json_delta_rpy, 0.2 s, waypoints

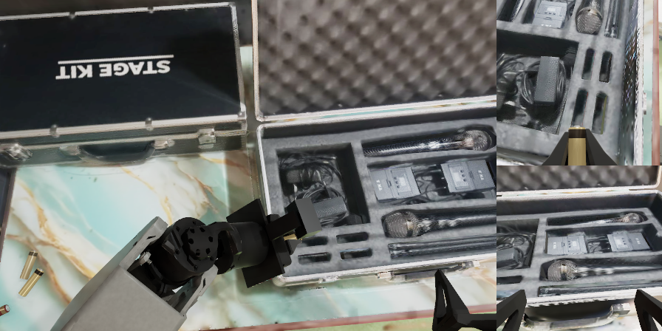R 407 -288 161, 93 0 -37, 0 -100 -1, 89. L 471 -45 127, 21 -69 -69, -96 -29 0, 13. Camera 356 30 685, 39 -2 -92, -1 -100 1

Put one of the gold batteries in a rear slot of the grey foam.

{"right": {"position": {"x": 0.0, "y": 0.1, "z": -0.1}, "rotation": {"roll": -0.1, "pitch": -0.1, "yaw": 0.0}}, "left": {"position": {"x": 13.9, "y": -40.7, "z": -32.6}, "rotation": {"roll": 10.6, "pitch": 3.0, "yaw": -10.8}, "grip": 0.00}}
